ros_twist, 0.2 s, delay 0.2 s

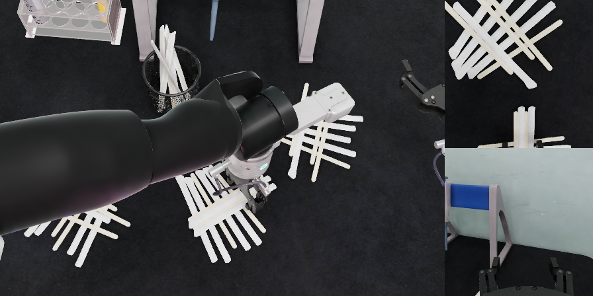R 566 -291 206, 96 28 -9, 28 -96 1, 71. L 434 -45 26, 1 0 -100, -84 -55 -1, 42. Camera 164 -1 855, 38 -1 -93, 2 -100 2

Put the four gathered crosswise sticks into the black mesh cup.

right_twist: {linear: {x: 0.000, y: 0.000, z: 0.000}, angular: {x: 0.00, y: 0.00, z: 0.00}}
right_gripper: {position: 0.072}
left_twist: {linear: {x: 0.006, y: -0.011, z: -0.018}, angular: {x: 0.00, y: 0.00, z: 0.00}}
left_gripper: {position: 0.042}
